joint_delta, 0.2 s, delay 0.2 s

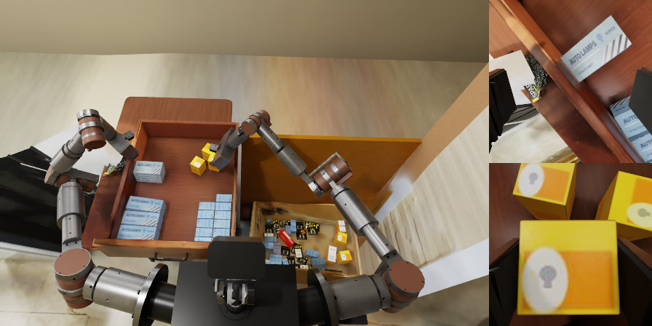R joints -11 99 51 -41 54 84 -26, 535 111 98, 12 47 -87, 97 -25 0, 48. L joints -157 -52 121 -118 -71 131 -28, 479 423 226, 30 -1 -95, -62 -76 -18, 72. Camera -147 -5 1121, 54 0 -84, 2 -100 2

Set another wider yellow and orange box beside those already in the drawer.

R500511503523492498480498 L500500500500500500500499
